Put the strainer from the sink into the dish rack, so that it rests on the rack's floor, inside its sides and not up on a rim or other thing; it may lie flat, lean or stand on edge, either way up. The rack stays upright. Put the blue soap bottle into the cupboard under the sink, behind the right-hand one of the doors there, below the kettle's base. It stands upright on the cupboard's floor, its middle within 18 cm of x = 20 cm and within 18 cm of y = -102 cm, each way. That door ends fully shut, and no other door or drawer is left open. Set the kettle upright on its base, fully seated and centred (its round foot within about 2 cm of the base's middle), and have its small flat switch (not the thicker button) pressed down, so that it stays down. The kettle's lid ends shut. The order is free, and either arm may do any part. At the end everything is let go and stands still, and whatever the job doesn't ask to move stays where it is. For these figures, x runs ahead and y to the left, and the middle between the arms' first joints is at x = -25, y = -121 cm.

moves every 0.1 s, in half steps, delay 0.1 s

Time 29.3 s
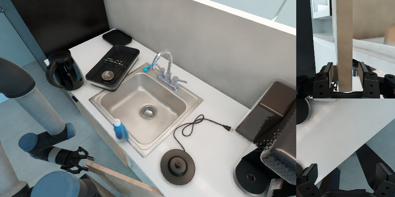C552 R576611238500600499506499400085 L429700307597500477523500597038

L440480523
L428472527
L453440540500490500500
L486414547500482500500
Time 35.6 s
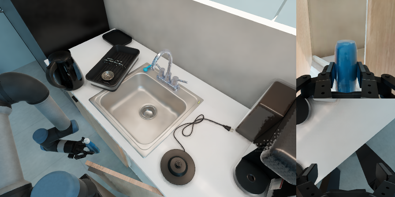C552 R576611238500600499506499400085 L417736338599500489511500599031

L501666505500502500490
L504666505500504500490
L513666501
L518664497500504500490
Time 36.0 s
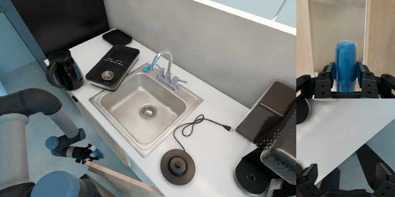C552 R576611238500600499506499400085 L418770339599500487513501599031

L527664493
L530662492502504501490
L533664492502504501490
L531662491500506500490
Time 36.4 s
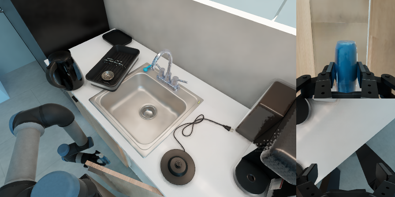C552 R576611238500600499506499400085 L423799337599500485515500599031

L532662489
L534658490500504500490
L534642490500504500490
L533624492
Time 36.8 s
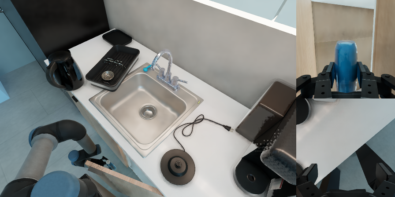C552 R576611238500600499506499400085 L428824336598500482518500598031

L532610489500504500490
L532606489501504498490
L528586491501506498490
L525566494
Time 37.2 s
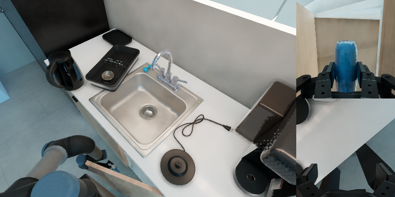C552 R576611238500600499506499400085 L434844334598500480520500598031

L514534496
L504514500
hold
hold
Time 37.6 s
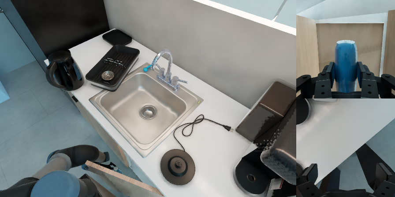C552 R576611238500600499506499400085 L436851333598499478522500598031

hold
L516508500
L535514495
L554520490
L557518487
L560518482500498500490
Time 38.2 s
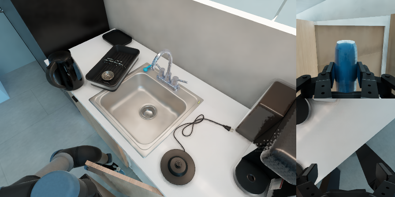C552 R576611238500600499506499400085 L442853332598499479521500598031

L559516479
L557512478499496502490
L554510479
L550506478500496500490
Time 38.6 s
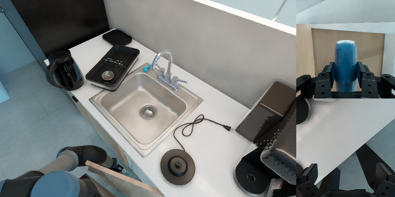C552 R576611238500600499506499400085 L453856329598500480520500598031

L549506485
L545502483500496500490
L544502484498496499490
L540500484498494499490
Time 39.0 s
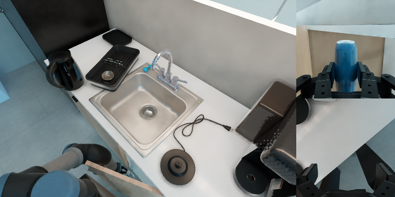C552 R576611238500600499506499400085 L461856326598500482518500598031

L539500488
L538500487
L540500491500498500490
L538500495
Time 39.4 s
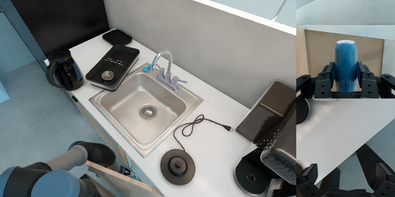C552 R576611238500600499506499400085 L468857324599500485515500599031

L538498495
L535498500
L536498498
L534500501
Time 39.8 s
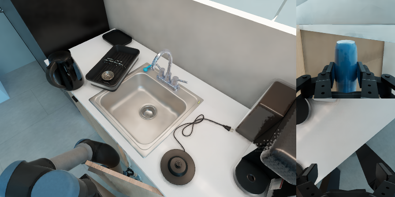C552 R576611238500600499506499400085 L475856324599499485515500599031

L533500503500498500490
L529500510
L527500514500496500490
L523500516
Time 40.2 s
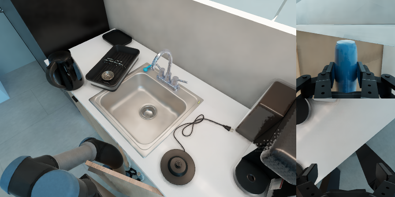C552 R576611238500600499506499400085 L481856325599499487513500599031

L521500519500496500490
L516502516
L514504515
L510506511
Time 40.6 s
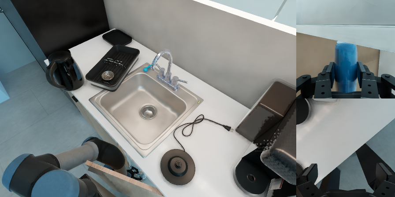C552 R576611238500600499506499400085 L484857328599499488512501599031

L506506506502498501490
L503504502502498501540
L502502501500498500540
L502500501500500500540
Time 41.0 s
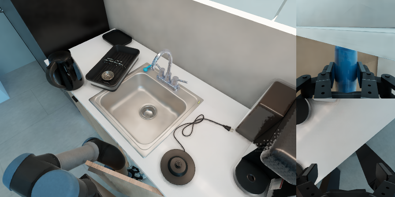C552 R576611238500600499506499400085 L485858329599500489511500599036

L500500500500500500540
L500500500500500500534
L500500500500500500522
L500500500500500500511
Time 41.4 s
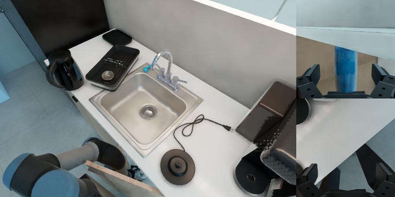C552 R576611238500600499506499400085 L485858329599500489511500599079

hold
hold
hold
hold
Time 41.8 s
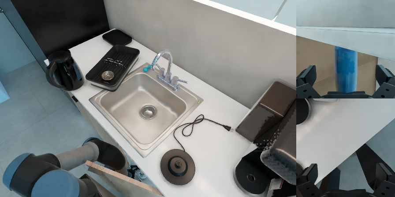C552 R576611238500600499506499400085 L485858329599500489511500599085

L493498496
L485498494
L478496487500502500500
L476496486
L472496484500504500500
L471496485
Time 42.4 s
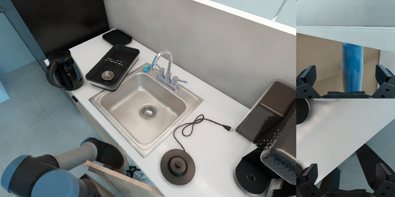C552 R576611238500600499506499400085 L481857326599500488512500599085

L468496488500504500494
L466494491500504500494
L462496498500504500484
L460496502500502500490
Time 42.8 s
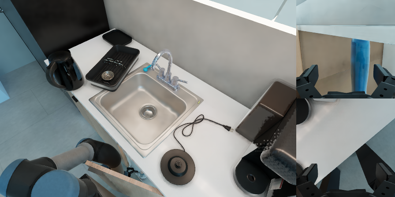C552 R576611238500600499506499400085 L475857324599500486514500599079

L456498507500502500479
L454498510500502500488
L449496516502504501481
L445496519502504501491
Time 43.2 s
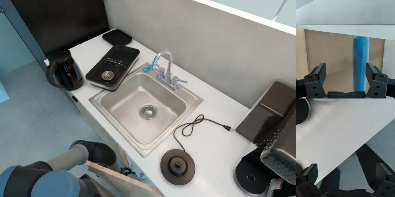C552 R576611238500600499506499400085 L468856324599500484516501599057

L440492523500506500488
L436492525
L428486527501504498500
L425482528503504499500
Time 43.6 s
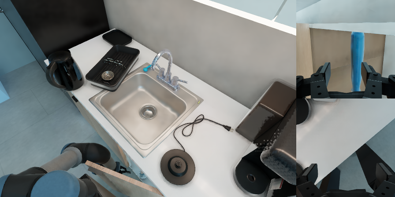C552 R576611238500600499506499400085 L457855327598500481519501598045

L417474530
L414470531
L424474527500502500500
L437478523
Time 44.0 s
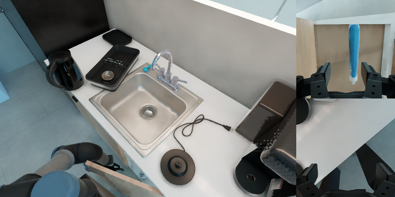C552 R576611238500600499506499400085 L442851331598500479521500598045

L463488515
L482492510
L497498505
L498498503
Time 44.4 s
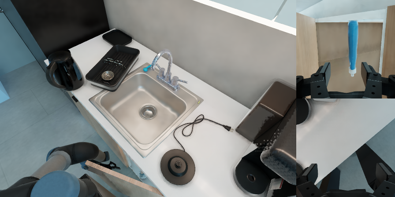C552 R576611238500600499506499400085 L437849333598500478522500598045

L498500503
hold
hold
hold
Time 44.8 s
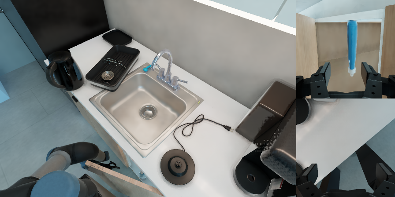C552 R576611238500600499506499400085 L436849334598500478522500598045

hold
L492480502
L484458504
L467422508500496500487
L458402512500496500487
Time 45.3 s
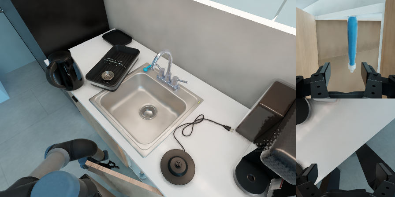C552 R576611238500600499506499400085 L435844334598500479521500598044

L451370513500494500478
L450354514500494500490
L453336509500492500483
L457334510502494501492
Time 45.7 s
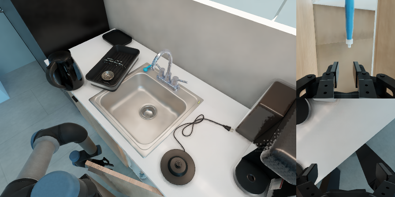C552 R576611238500600499506499400085 L426821336598499482518500598022

L462332505502494501486
L461332507502494501493
L465334496500492500488
L466334487500494500494
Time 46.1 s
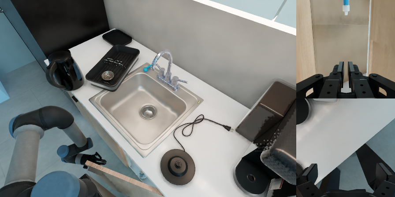C552 R576611238500600499506499400085 L418787337599500487513500599007

L474342466500492500493
L476348451500492500500
L482354432500492500500
L484358425500492500500
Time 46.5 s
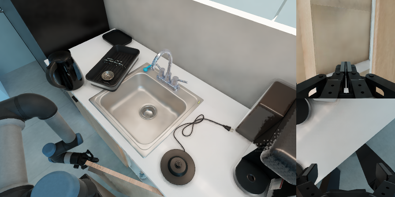C552 R576611238500600499506499400085 L414763330600500491509500600001

L487360420500492500499
L486362422500490500499
L486360422500492500499
L486360422500492500499
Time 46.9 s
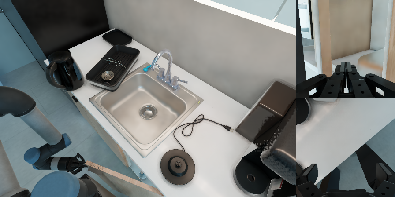C552 R576611238500600499506499400085 L412737316600500497503500600001

L494370424500492500499
L502382429500492500499
L536420447
L562452462
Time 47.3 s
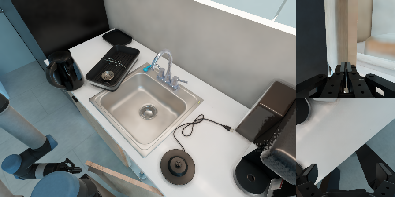C552 R576611238500600499506499400085 L411715303600500502498500600001

L579484480
L577492487
L559498507
L541498517
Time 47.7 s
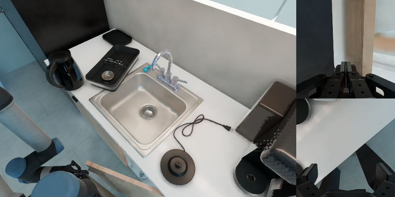C552 R576611238500600499506499400085 L424711299600500502498500600001

L527500537
L528500542
L533500559
L537500568
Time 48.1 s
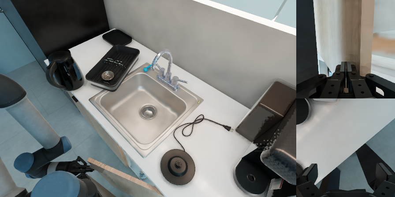C552 R576611238500600499506499400085 L429711306600500502498500600001

L541500576
L543502577
L546502576
L547500574
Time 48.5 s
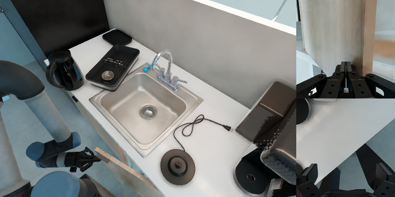C552 R576611238500600499506499400085 L436711319600500502498501600001

L550500573
L551500572
L547500562
L541500552
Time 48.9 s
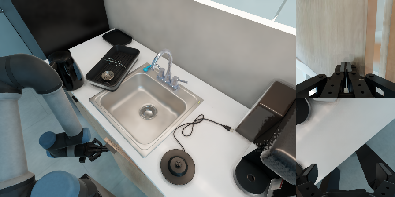C552 R576611238500600499506499400085 L445711331600500502498501600001

L532500540
L527500532
L517498519
L512498514
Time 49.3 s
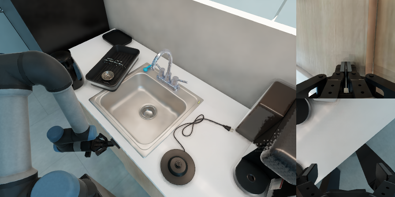C552 R576611238500600499506499400085 L451711338600500502498501600001

L508500510
L507500511
L505500508
L504500505
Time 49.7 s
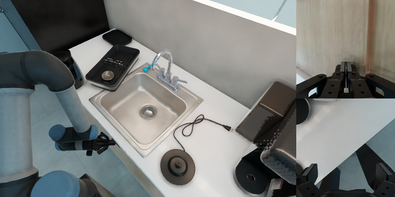C552 R576611238500600499506499400085 L452711339600500502498501600001

hold
hold
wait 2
L484498491
L467496481
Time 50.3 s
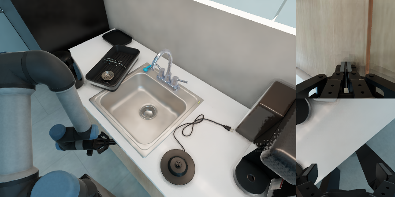C552 R576611238500600499506499400085 L452711340600500502498500600001

L435482473502506501499
L417470472500512500499
L397446478510520503499
L391430484519522507499
